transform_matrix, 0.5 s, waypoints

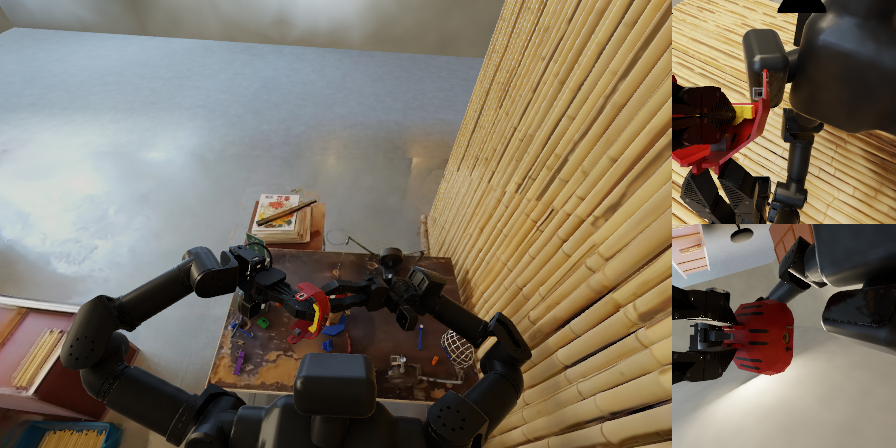R 286 32 540, -31 90 30, 43 -15 89, 29. L 226 49 572, -55 -82 13, 72 -55 -43, 0. Camera -99 -3 1261, 66 1 -75, 5 -100 2
right matrix: -0.849 0.426 -0.311 0.286 -0.407 -0.154 0.901 0.032 0.336 0.892 0.304 0.540; gripper: 0.029
left matrix: -0.427 0.715 -0.553 0.226 0.146 -0.549 -0.823 0.049 -0.892 -0.433 0.130 0.572; gripper: 0.000

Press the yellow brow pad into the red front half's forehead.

right matrix: -0.850 0.426 -0.311 0.286 -0.407 -0.154 0.901 0.031 0.336 0.892 0.304 0.540; gripper: 0.000
left matrix: -0.428 0.716 -0.552 0.223 0.145 -0.548 -0.824 0.045 -0.892 -0.433 0.131 0.574
